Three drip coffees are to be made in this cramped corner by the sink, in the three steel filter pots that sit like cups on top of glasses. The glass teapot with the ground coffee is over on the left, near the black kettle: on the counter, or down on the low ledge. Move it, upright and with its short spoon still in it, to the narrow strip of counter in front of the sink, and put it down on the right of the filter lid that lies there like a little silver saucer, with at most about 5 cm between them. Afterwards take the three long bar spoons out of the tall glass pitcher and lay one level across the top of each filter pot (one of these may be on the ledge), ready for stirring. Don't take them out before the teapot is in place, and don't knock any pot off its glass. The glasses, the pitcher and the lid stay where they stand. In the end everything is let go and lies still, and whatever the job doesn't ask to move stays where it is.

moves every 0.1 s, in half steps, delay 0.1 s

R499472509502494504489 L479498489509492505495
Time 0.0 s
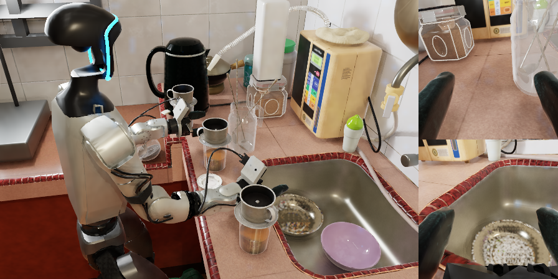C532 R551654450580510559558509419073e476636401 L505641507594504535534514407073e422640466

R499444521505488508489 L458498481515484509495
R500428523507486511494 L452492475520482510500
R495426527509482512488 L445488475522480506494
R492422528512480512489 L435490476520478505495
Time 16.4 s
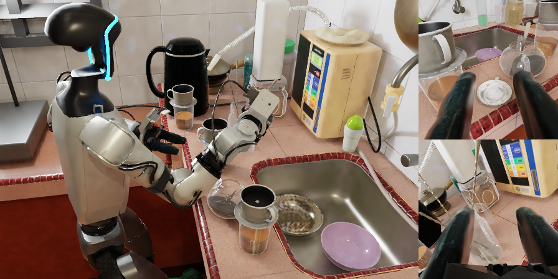C532 R541610466542509590581541458036e491625404 L486632458594509467466509406033e398625481

R499496537511502505500 L508448575502482485500
R499496537509502505500 L510454572502484485500
R499496525505502503500 L507470554501488491500
R498498522505502503500 L508474545501488491500
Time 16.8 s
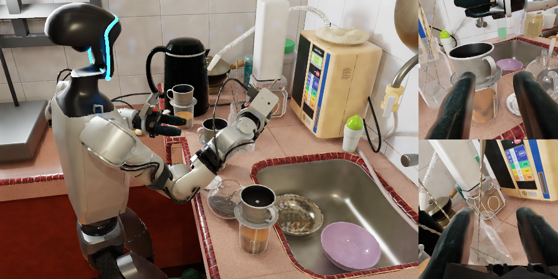C532 R541610472543504590579547460036e490625408 L487624469597500477477513404033e397623483

R497498520 L510476541501490494500
R496496521506500501500 L510478541501490494500
R497496517 L507482537500490496500
R497496517 L506486532500492496500
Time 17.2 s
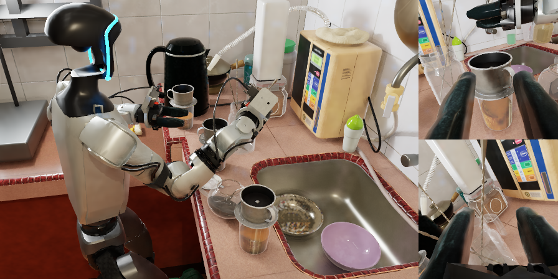C532 R541610474544502590577550461036e489625410 L488620474598496481481514403033e398622484

R498496515503500499500 L506488529502492497500
R496496514 L505488526502494497500
R496496514 L504488524502494497500
R496496514501500498500 L504488524500494496500
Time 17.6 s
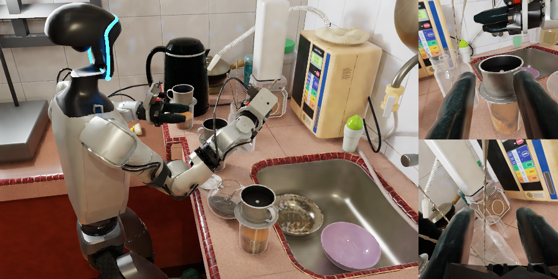C532 R541610476544501590576552461036e488625411 L489618477598495483484515402033e398622485

R496496514 L503490523499494497500
R495496511 L503492518
R496494507 L502494513
R496494507 L500496512
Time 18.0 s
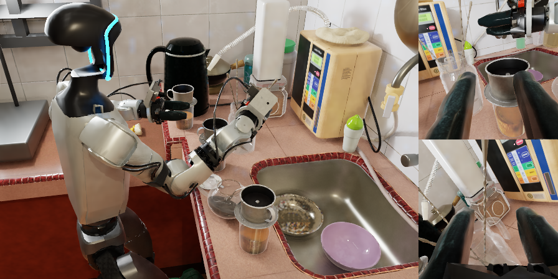C532 R541610477545501589576553461036e488625412 L490617479599493485486515402033e399622485

R496494507 L500498512
R493494507 L501498510
R495498504 L499498509
R498498503 L500498507
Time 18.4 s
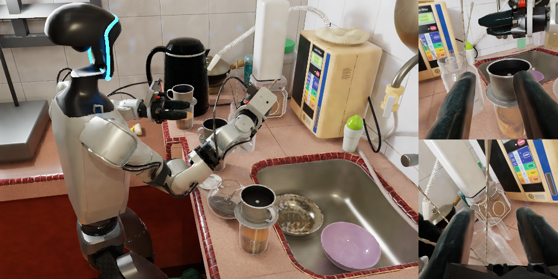C532 R541609477545500589576552461036e488625412 L490617480599493486487515402033e399622485

L500500504
hold
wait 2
R506498518503502502500
R510498537504506500500
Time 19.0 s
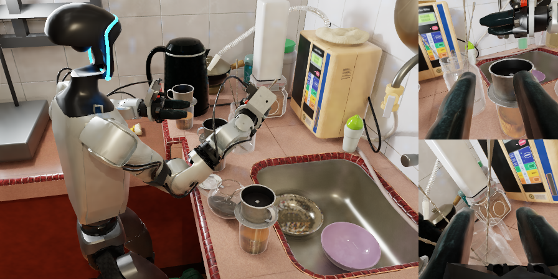C532 R541609478545500589576552462036e488625413 L490617481599493486488515402033e399622485

R515502549504506500489
R520506548502506501489
R522506541500504500484
R519506538500504500489
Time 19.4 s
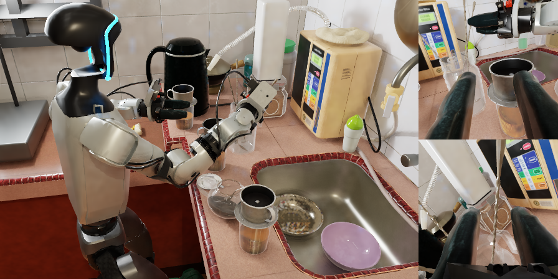C532 R543608486547497588576553461024e489621418 L490617481599493487488515402033e399622485

R512508522499502502478
R505508510499502502483
R502506501499500502495
R499504502
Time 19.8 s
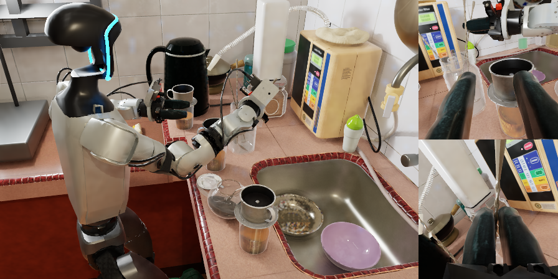C532 R545608489548497588575553460003e490618421 L490617481599493487488515402033e399622485

R499504502
hold
R494486499499502494497
R490470494500504488497
R482442487502506478497
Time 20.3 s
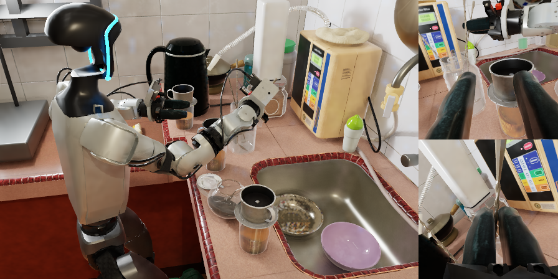C532 R545607489549497587575552460003e490618421 L490617481599493487488515402033e399622485

R478426482504508470497
R466416479507510466497
R460414478509510466497
R449416476510510464497
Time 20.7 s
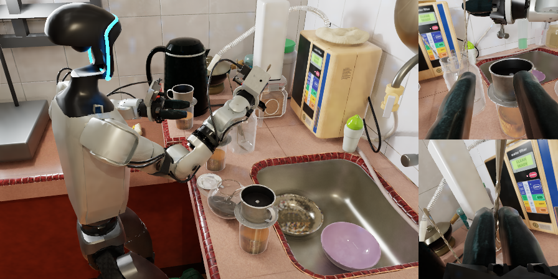C532 R541596487552487585581540457003e488620420 L490617481599493487488515402033e399622485

R444420473512510465497
R436428470512508465497
R433432468512508465497
R429438466513510463497
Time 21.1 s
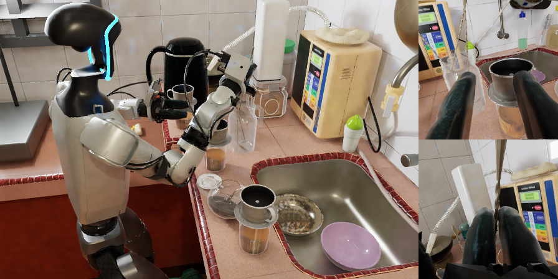C532 R532582482552471581585526455003e486624419 L490617481599493487488515402033e399622485

R428442465513510463497
R435450465510512464497
R447460468507512469497
R460472473506512475497
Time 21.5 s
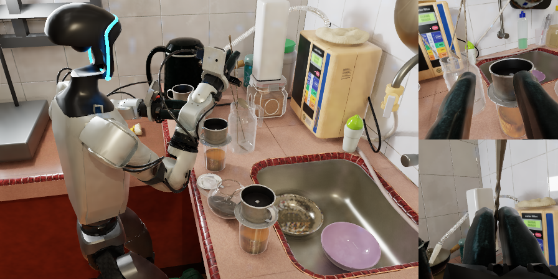C532 R520573477547456576587510452003e483627417 L490617481599493487488515402033e399622485

R473482479505508484497
R481488481502508485497
R485492482501510487497
R490494482500510488497
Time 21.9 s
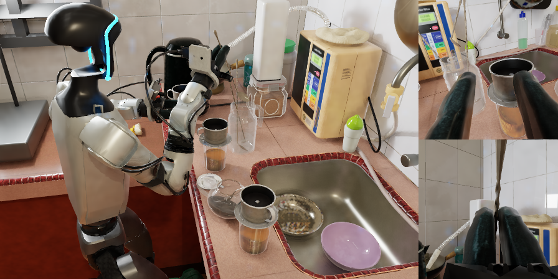C532 R514569475545449574586501449003e483628415 L490617481599493487488515402033e399622485

R492494483502508489497
R495496485501508491497
R495496485501510491497
R495496485501508491497
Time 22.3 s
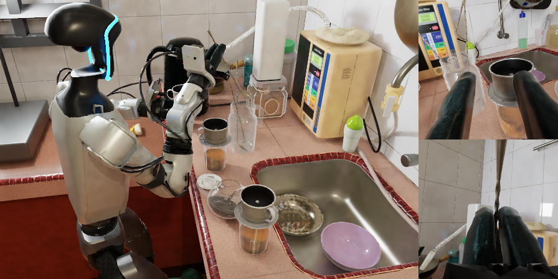C532 R511568473543446572584495446003e483628414 L490617481599493487488515402033e399622485

R500500488500506496497
R504502493
R506504494
R508504495
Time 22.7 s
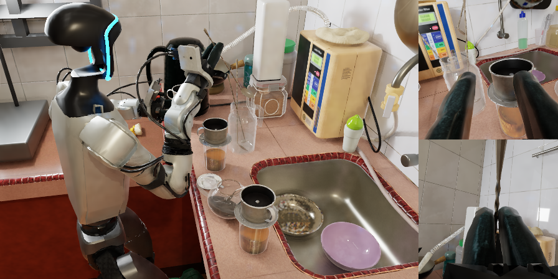C532 R510567471543444571583492444003e484628413 L490617481599493487488515402033e399622485

R508504495
R508504495
R508504495
R505502496
R504502498
hold
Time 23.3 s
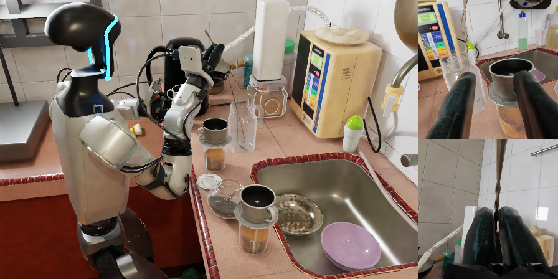C532 R511567471544445571582492443003e483629413 L490617481599493487488515402033e399622485

hold
hold
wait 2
R502516478495510490497
R506532456489520477497
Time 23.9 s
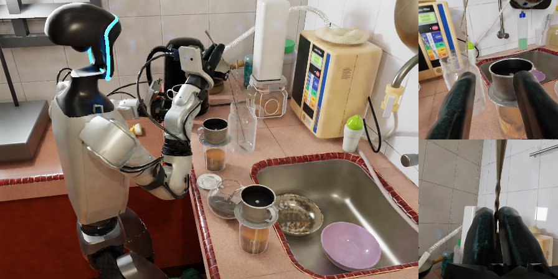C532 R511568470544445571581492442003e483629411 L490617481599493487488515402033e399622485

R499538441485526467497
R490532440486524466497
R489532437486524466497
R490534435486524466497
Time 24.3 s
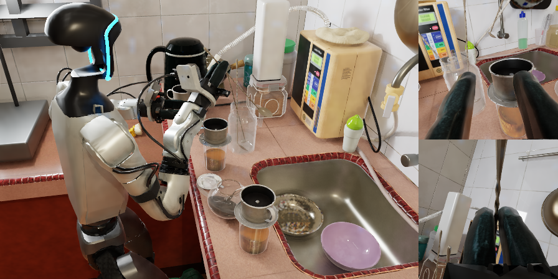C532 R514576460547445569568473432003e481633398 L490617481599493487488515402033e399622485

R491534434486524466497
R492532429487526464497
R493532428484526465497
R495532429484526465497
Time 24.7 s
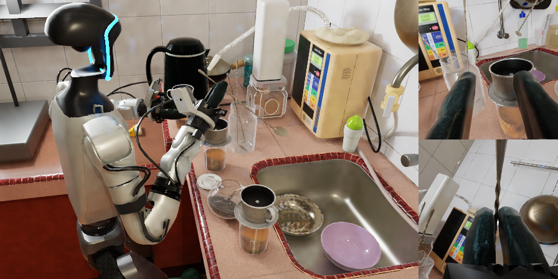C532 R513585448547444568550454427003e473634383 L490617481599493487488515402033e399622485

R496534430482526465497
R495536431480526467497
R497538432478526468497
R497538432478526468497
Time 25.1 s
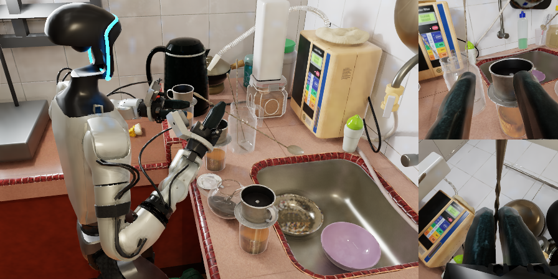C532 R513592436548444568529437428003e464631371 L490617481599493487488515402033e399622485

R496540434477526469497 L521486508500498496500
R496542434474526470497 L543472517500496493500
R498544435474526470497 L559470522499492494500
R499546436471524471497 L562480522497492498500
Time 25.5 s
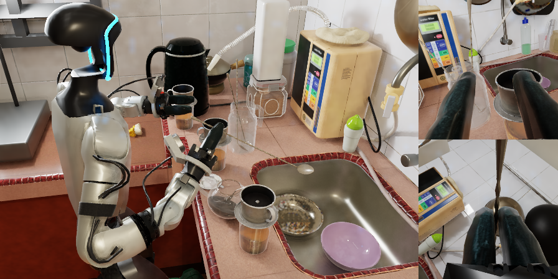C532 R512600425548446569506424436003e456627364 L494612482599489488490517402033e404623487

R499550436472524473497 L563488520497490501500
R499548441474522477497 L559494518499490502500
R499536455481518481497 L545500514501492503500
R501534468487512487497 L534502509502494504500
